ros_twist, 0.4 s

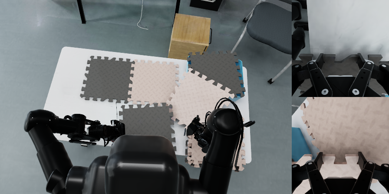R 307 -341 113, 35 -34 -87, -78 41 -47, 72. L 251 127 36, 18 -26 -95, 98 17 14, 72. Camera 31 -15 1219, 36 2 -93, 11 -99 2

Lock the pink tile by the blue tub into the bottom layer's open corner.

right_twist: {linear: {x: 0.052, y: -0.103, z: 0.101}, angular: {x: 0.03, y: 0.01, z: 0.01}}
right_gripper: {position: 0.060}
left_twist: {linear: {x: 0.011, y: 0.094, z: 0.021}, angular: {x: 0.00, y: 0.05, z: -0.05}}
left_gripper: {position: 0.060}
